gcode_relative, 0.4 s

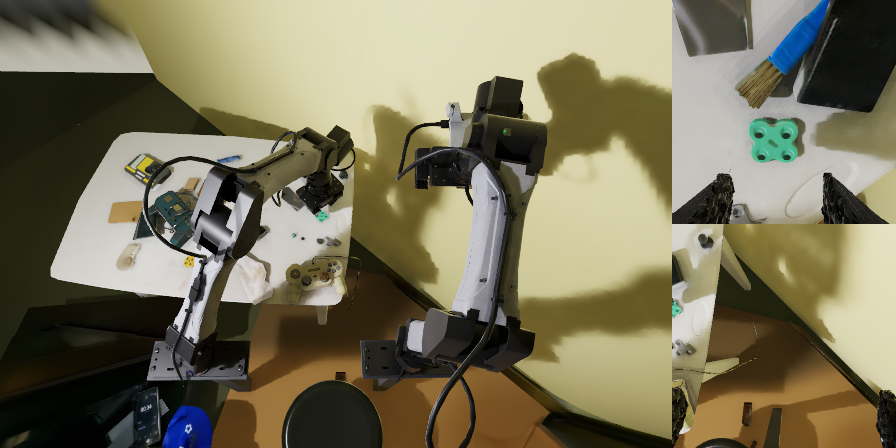R 278 -265 312, 47 3 -88, 1 -100 -3, 94. L 369 -34 51, 5 -4 -100, 61 -79 6, 46. Camera -137 -45 862, 49 -3 -87, -1 -100 3

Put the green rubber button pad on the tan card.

T2 G91 G1 X-1.5 Y-1.1 Z-18.6 A0.4 B1.5 C0.0 S46.1
